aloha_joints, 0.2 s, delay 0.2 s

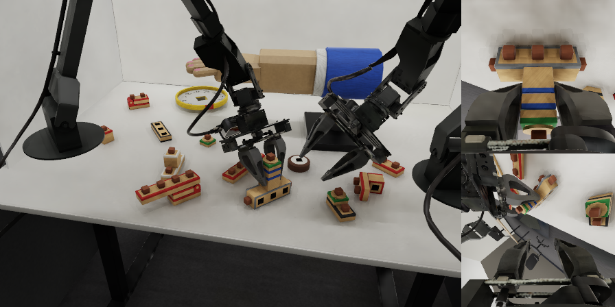R joints 11 5 59 53 62 -31, 119 -115 128, -43 64 -64, -13 -75 -65, 51. L joints -45 23 34 -50 43 -51, 160 -25 59, -36 -38 -85, 71 -70 1, 30. Camera -451 -73 476, 84 17 -52, 20 -98 0
[-0.794, 0.405, 0.591, -0.866, 0.758, -0.896, 0.45, 0.190, 0.093, 1.036, 0.919, 1.085, -0.546, 0.76]

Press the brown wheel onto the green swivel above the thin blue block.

[-0.798, 0.409, 0.592, -0.859, 0.753, -0.905, 0.77, 0.190, 0.093, 1.036, 0.919, 1.085, -0.546, 0.78]
